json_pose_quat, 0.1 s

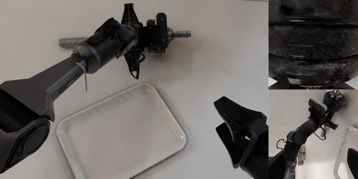R 297 -148 202, 80 56 -23, -8 -28 -96, 80. L 587 29 32, 62 -13 -77, -78 -15 -60, 23. Camera 92 -18 647, 48 5 -88, 11 -99 0
{"right": {"position": [0.297, -0.148, 0.202], "rotation": [0.523, -0.726, 0.299, -0.333], "gripper": 0.080}, "left": {"position": [0.587, 0.029, 0.032], "rotation": [0.169, -0.701, 0.628, -0.293], "gripper": 0.023}}

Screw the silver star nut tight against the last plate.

{"right": {"position": [0.297, -0.148, 0.203], "rotation": [0.523, -0.725, 0.298, -0.334]}, "left": {"position": [0.571, 0.034, 0.018], "rotation": [0.173, -0.707, 0.640, -0.246], "gripper": 0.000}}
